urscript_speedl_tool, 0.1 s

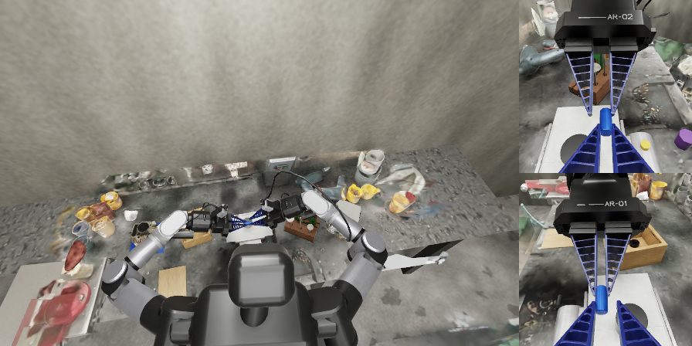R -49 962 499, -91 40 -12, -13 -1 99, 23. L -76 967 491, 95 29 12, 13 0 -99, 13. Camera 1155, -1 78 62, 100 1 0

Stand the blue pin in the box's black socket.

speedl(in_tool([-0.001, -0.003, -0.006, 0.00, 0.00, 0.00]), a=5) # right
rq_move(195) # right
speedl(in_tool([-0.003, 0.007, 0.002, 0.00, 0.00, 0.00]), a=5) # left
rq_move(255) # left
